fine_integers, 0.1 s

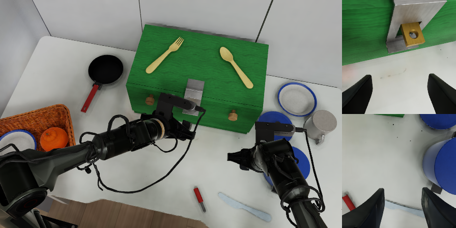R 294 -229 173, 25 -4 -97, 8 -99 6, 45. L 366 1 173, 55 -35 -76, -28 -93 23, 65. Camera 12 -48 990, 42 8 -91, 20 -98 0
29402,-22944,17260,30619,1382,3821,4479,36592,120,17296,26741,-2854,8890,6490

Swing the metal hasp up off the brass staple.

32230,-24452,19856,30482,734,6168,4490,36720,-703,17396,27639,-2083,9666,6626
